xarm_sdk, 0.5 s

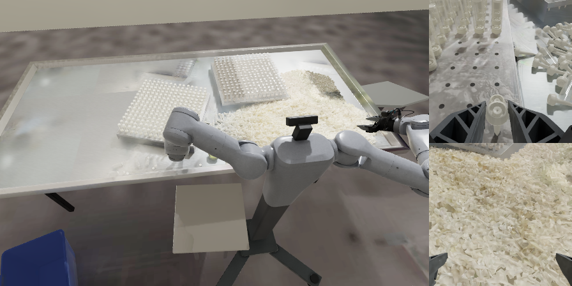R 255 -508 202, 71 38 -59, 48 -88 1, 82. L 378 409 94, 79 -26 -55, -32 -95 -1, 17. Camera -447 395 1103, 59 -9 -80, -13 -99 1
right.set_servo_cartesian([254.8, -508.0, 202.4, 179.2, -53.9, 29.3])
right.set_gripper_position(845)
left.set_servo_cartesian([377.7, 408.8, 94.0, -178.7, -56.8, -19.8])
left.set_gripper_position(174)

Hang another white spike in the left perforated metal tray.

left.set_servo_cartesian([378.6, 408.2, 77.9, -178.8, -57.0, -19.9])
left.set_gripper_position(28)
